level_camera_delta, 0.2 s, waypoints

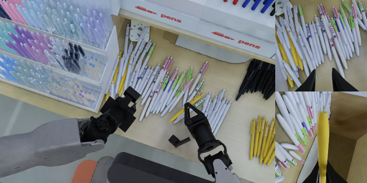R 166 1098 211, -34 31 89, -31 -93 21, 10. L -24 1078 217, 42 73 54, 76 4 -64, 25. Camera 1193, 0 97 23, 100 0 0

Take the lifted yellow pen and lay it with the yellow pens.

R521503490491493488494 L488509499499488501502
